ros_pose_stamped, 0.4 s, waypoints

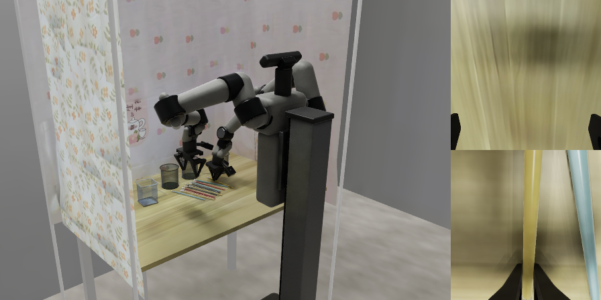R 488 -100 13, 21 2 -98, -7 100 0, 8. L 308 178 188, -1 1 -100, -100 1 1, 89. Camera -1003 1124 866, 71 -62 -34, -65 -76 0
right_pose: {position: {x: 0.4879, y: -0.0996, z: 0.0133}, orientation: {x: -0.035, y: 0.994, z: 0.005, w: 0.107}}
right_gripper: {position: 0.0079}
left_pose: {position: {x: 0.3077, y: 0.1779, z: 0.1875}, orientation: {x: 0.705, y: -0.709, z: -0.005, w: 0.000}}
left_gripper: {position: 0.0893}

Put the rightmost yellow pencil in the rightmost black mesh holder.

right_pose: {position: {x: 0.4865, y: -0.1023, z: 0.0178}, orientation: {x: -0.037, y: 0.993, z: 0.004, w: 0.109}}
right_gripper: {position: 0.0000}
